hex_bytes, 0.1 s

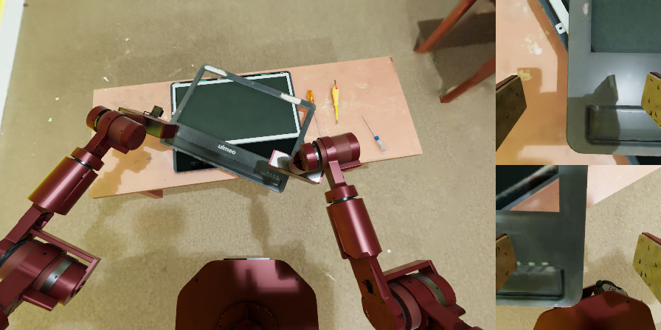R 136 724 183, 5 99 14, 93 1 -36, 74. L -272 719 341, 14 91 39, 94 0 -35, 74. Base. Head 0 74. Camera 817, 1 96 27, 100 -1 0

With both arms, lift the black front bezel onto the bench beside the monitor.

80080080080080080000080080080080080080000083D8067FB800800
